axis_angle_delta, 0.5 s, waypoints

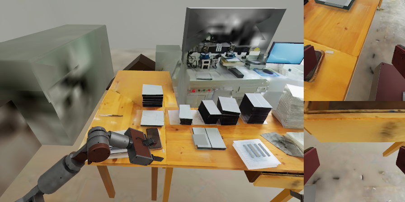R 350 -692 -19, 67 -4 -74, -6 -100 0, 84. L 473 -22 126, 24 -73 -64, -95 -31 0, 83. Base. Camera 55 0 710, 82 0 -58, 0 -100 0

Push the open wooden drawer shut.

done
